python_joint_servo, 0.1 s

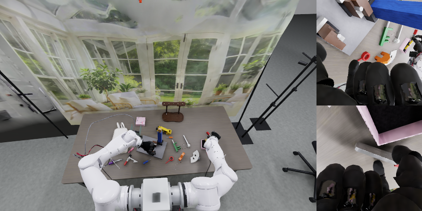R joints -65 -45 50 -53 -13 29 -7, 533 -543 14, 46 20 -87, -41 91 -1, 30, tips -20 -130 207, -8 -163 200, -10 -118 108, 4 -116 106, 15 -113 97. L joints 35 -48 -10 -86 123 -33 53, 393 39 117, 25 -8 -96, -36 -93 -1, 50, tips -30 128 201, -13 179 193, -8 128 111, 4 125 96, 20 119 86. Camera -103 -8 1268, 65 -3 -76, -5 -100 -1
right.servo_j([-1.139, -0.784, 0.874, -0.921, -0.218, 0.513, -0.131])
right.gripper.move(0.030)
right.move_thumb(-0.020, -0.130, 0.207)
right.move_index(-0.008, -0.163, 0.200)
right.move_middle(-0.010, -0.118, 0.108)
right.move_ring(0.004, -0.116, 0.106)
right.move_little(0.015, -0.113, 0.097)
left.servo_j([0.607, -0.845, -0.183, -1.508, 2.154, -0.579, 0.930])
left.gripper.move(0.050)
left.move_thumb(-0.030, 0.128, 0.201)
left.move_index(-0.013, 0.179, 0.193)
left.move_middle(-0.008, 0.128, 0.111)
left.move_ring(0.004, 0.125, 0.096)
left.move_little(0.020, 0.119, 0.086)

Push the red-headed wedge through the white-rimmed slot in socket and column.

right.servo_j([-1.139, -0.796, 0.873, -0.906, -0.222, 0.507, -0.152])
right.gripper.move(0.014)
right.move_thumb(-0.013, -0.138, 0.204)
right.move_index(-0.003, -0.153, 0.195)
right.move_little(0.015, -0.113, 0.096)
left.gripper.move(0.052)
left.move_thumb(-0.029, 0.128, 0.201)
left.move_index(-0.013, 0.178, 0.193)
